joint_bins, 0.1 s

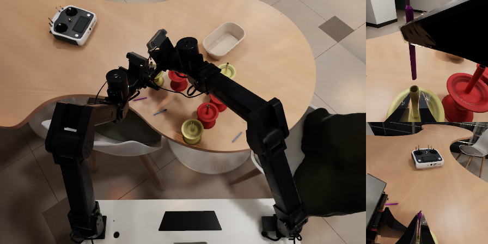R joints 34 135 112 6 -17 -8, 539 121 183, 57 77 -30, 81 -59 1, 3. L joints -13 120 62 46 21 4, 541 132 105, 82 -52 -24, -53 -85 3, 9. Camera -43 12 902, 41 1 -91, -1 -100 -1

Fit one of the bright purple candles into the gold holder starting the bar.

128 128 127 129 128 128 0 128 128 128 128 128 128 0
